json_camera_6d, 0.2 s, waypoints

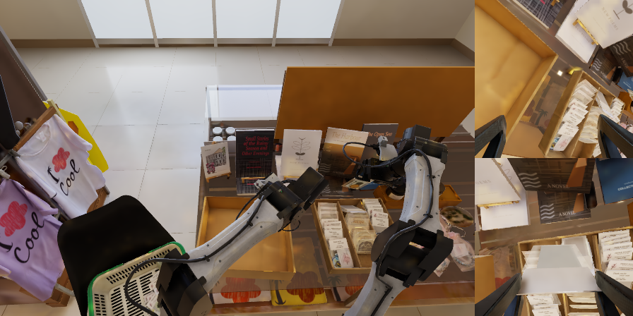R 422 64 819, -16 29 94, 97 21 10, 61. L 146 141 734, 17 16 97, 75 -66 -2, 81. Camera 876, 2 -67 -74
{"right": {"position": [0.422, 0.064, 0.819], "rotation": [0.167, -0.934, 0.316, 0.973, 0.208, 0.102], "gripper": 0.061}, "left": {"position": [0.146, 0.141, 0.734], "rotation": [-0.640, -0.733, 0.230, 0.750, -0.661, -0.021], "gripper": 0.081}}

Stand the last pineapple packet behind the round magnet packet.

{"right": {"position": [0.441, 0.075, 0.837], "rotation": [0.005, -0.932, 0.362, 1.000, 0.015, 0.024], "gripper": 0.054}, "left": {"position": [0.104, 0.164, 0.737], "rotation": [-0.554, -0.809, 0.196, 0.832, -0.539, 0.131], "gripper": 0.082}}
